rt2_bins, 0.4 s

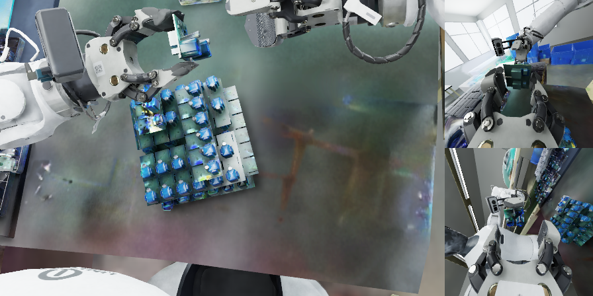R 424 -127 394, -6 99 -11, 30 -9 -95, 83. L 394 -58 395, 25 -95 18, -91 -29 -30, 48. Camera 146 -200 843, 25 18 -95, 5 -98 -17

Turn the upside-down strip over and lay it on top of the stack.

0 128 128 128 128 128 128 80 128 128 128 128 128 128 246
